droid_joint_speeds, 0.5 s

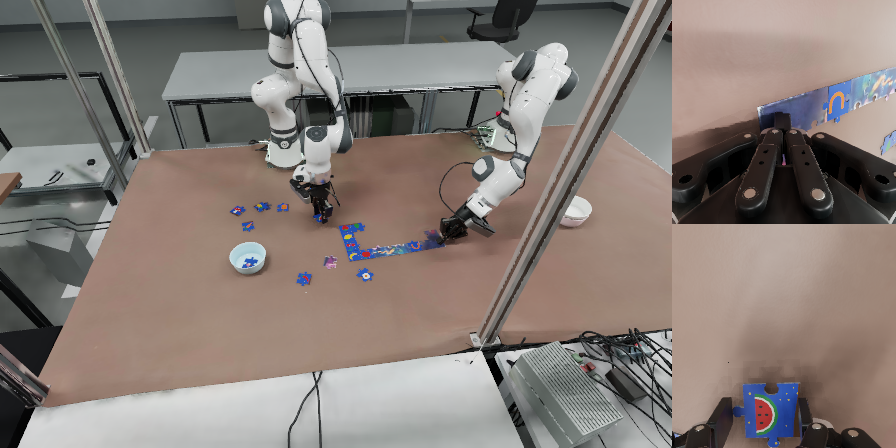R joints 42 15 -23 -150 23 164 63, 417 -409 27, 2 0 -100, -90 -43 -2, 53. L joints -20 56 -22 -87 -29 157 -6, 587 7 16, 1 -57 -82, 1 -82 57, 0. Camera 1492 -486 987, -73 9 -68, 12 99 0

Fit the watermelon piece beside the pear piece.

[0.18, 0.18, 0.05, 0.31, 0.04, -0.15, 0.50, 0.51, 0.00, 0.00, 0.00, 0.00, 0.00, 0.00, 0.00, 1.00]
